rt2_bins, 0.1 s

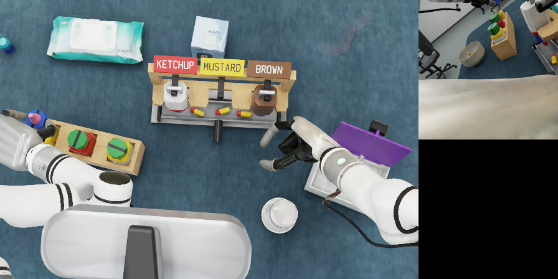R 360 -75 170, -15 94 -32, 83 -5 -56, 41, tips -19 93 123, -34 132 145, -32 81 87, -42 81 67, -56 83 55. L 405 367 148, 59 -14 -79, 25 97 2, 34, tips -3 93 122, 13 127 146, 18 80 84, 35 78 77, 50 82 63. Camera 205 21 1124, 18 1 -98, 5 -100 0

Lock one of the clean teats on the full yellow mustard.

0 128 128 128 128 128 128 138 128 128 128 128 128 128 128 128 128 128 128 128 128 128 128 126 129 127 127 128 132 255 128 128 128 128 128 128 128 128 128 128 128 128 128 128 128
